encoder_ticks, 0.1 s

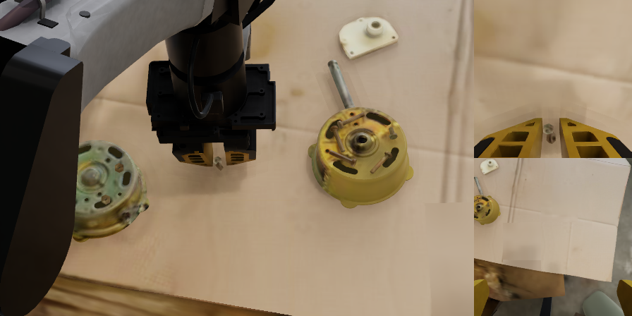R joints -13 78 97 -83 -6 -11, 278 -273 309, 46 1 -89, 0 -100 -1, 94. L joints -22 135 108 -65 1 -24, 412 61 16, -3 0 -100, 3 -100 0, 11. Camera -5 -12 705, 51 7 -86, 4 -100 -6
1904,2930,3156,1100,1978,1924,94,1798,3581,3278,1310,2059,1778,11

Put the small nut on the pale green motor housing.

1904,2930,3156,1100,1978,1924,94,1799,3581,3278,1309,2058,1779,1
